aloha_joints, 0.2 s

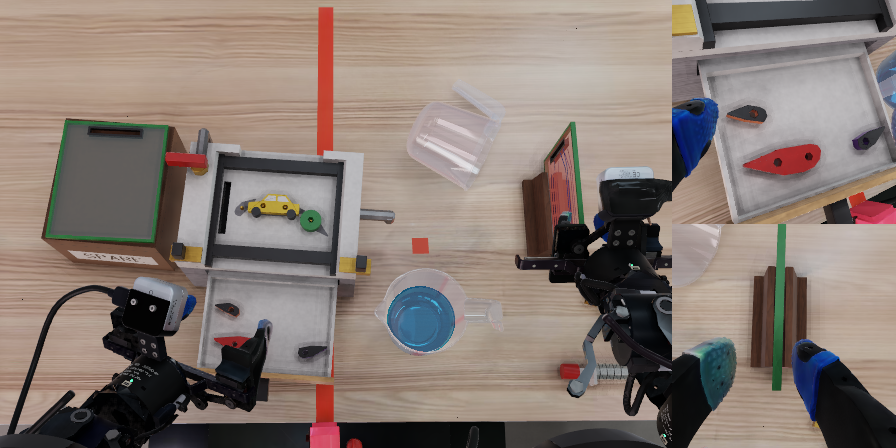R joints -25 56 -5 109 53 -19 -26, 277 -267 145, 70 -1 -72, 0 -100 1, 28. L joints 22 -60 44 120 -56 18 -6, 182 93 140, 66 -48 -57, -35 -88 33, 85. Camera 44 -13 896, 29 0 -96, -1 -100 0
[0.392, -1.051, 0.767, 2.091, -0.975, 0.308, -0.100, 0.90, -0.445, 0.978, -0.079, 1.903, 0.927, -0.335, -0.462, 0.29]

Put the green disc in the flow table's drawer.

[0.392, -1.051, 0.768, 2.090, -0.975, 0.307, -0.099, 0.91, -0.347, 1.016, -0.171, 1.992, 0.873, -0.350, -0.588, 0.30]
